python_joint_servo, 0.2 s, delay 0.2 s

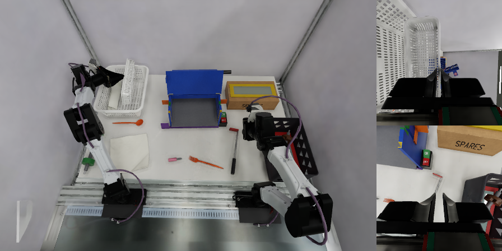R joints 9 58 40 -23 -1 -1, 290 -257 139, 75 14 -65, 18 -98 0, 18. L joints 23 132 109 -4 62 -53, 570 381 204, 74 -64 -20, 1 -29 96, 7. Camera -171 2 960, 51 2 -86, 3 -100 0
right.servo_j([0.157, 1.017, 0.695, -0.394, -0.019, -0.012])
right.gripper.move(0.018)
left.servo_j([0.407, 2.300, 1.908, -0.078, 1.076, -0.929])
left.gripper.move(0.007)

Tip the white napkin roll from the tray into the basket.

right.gripper.move(0.017)
left.servo_j([0.340, 2.270, 2.109, -0.601, 0.801, -0.441])
left.gripper.move(0.000)
